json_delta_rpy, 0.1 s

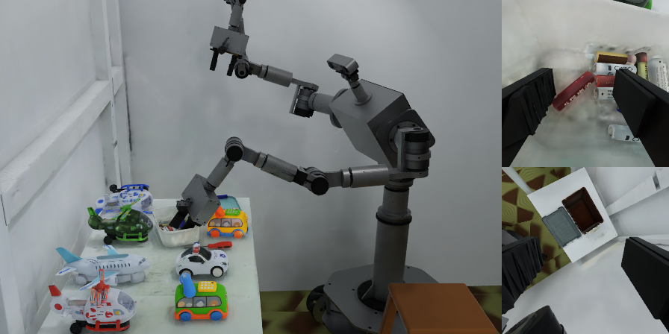R 416 -404 373, 31 3 -95, 65 -73 19, 72. L 767 287 30, 56 -15 -81, 0 -98 19, 57. Camera 1057 1743 766, -32 -88 -34, -94 34 0

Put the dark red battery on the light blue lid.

{"left": {"position": {"x": -1.0, "y": -0.2, "z": -0.7}}}
